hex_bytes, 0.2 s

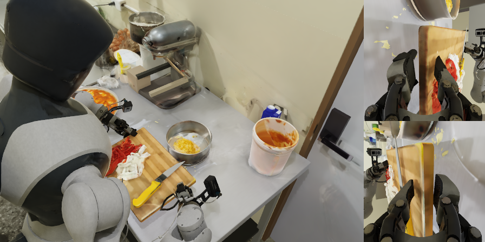R 16 911 620, -13 43 89, 37 86 -36, 30. L -191 912 886, 85 43 -31, 27 -86 -44, 25. Camera 1010, 1 68 73, 100 -2 0

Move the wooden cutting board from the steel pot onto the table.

7BD8F3876800800800FFF7C470D8817E97FC81FFFF
